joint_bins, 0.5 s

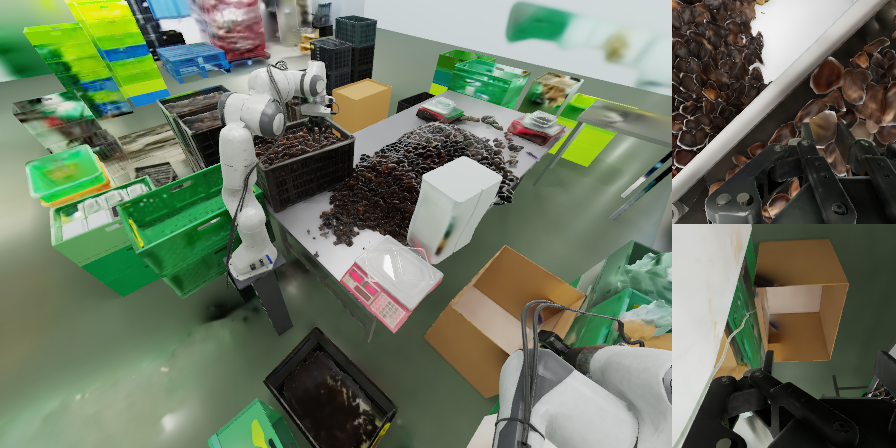R joints 3 -63 9 -160 5 125 7, 345 -440 399, 48 2 -88, 0 100 2, 87. L joints -3 12 33 -97 -8 100 -13, 519 773 330, -10 -7 -99, -68 73 2, 26. Camera -131 -254 994, 40 54 -74, 80 -60 0

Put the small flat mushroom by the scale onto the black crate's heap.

128 128 128 128 128 128 128 254 130 134 127 115 125 146 133 78
